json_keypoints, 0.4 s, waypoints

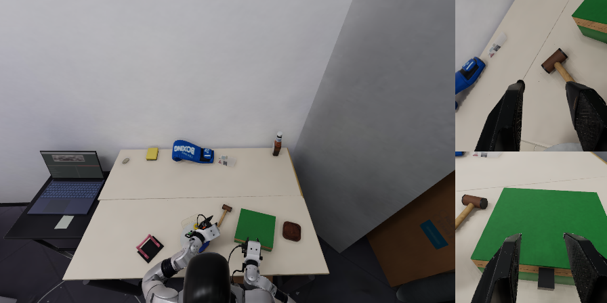R 246 -165 113, 93 -16 -32, -17 -99 0, 36. L 334 12 128, 80 -49 -34, -58 -50 -64, 34. Camera -62 -44 1023, 69 -2 -73, -3 -100 0
{"right": {"points": [133.6, -145.9, 151.8, 250.4, -137.6, 113.3, 240.9, -192.7, 113.4]}, "left": {"points": [237.9, 71.1, 169.8, 318.3, -1.3, 111.3, 349.5, 25.5, 145.6]}}

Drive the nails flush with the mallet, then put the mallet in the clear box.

{"right": {"points": [241.4, -73.6, 157.8, 351.6, -68.9, 102.9, 337.5, -123.1, 98.6]}, "left": {"points": [200.9, 146.4, 177.2, 275.4, 56.4, 138.5, 297.2, 70.3, 186.3]}}
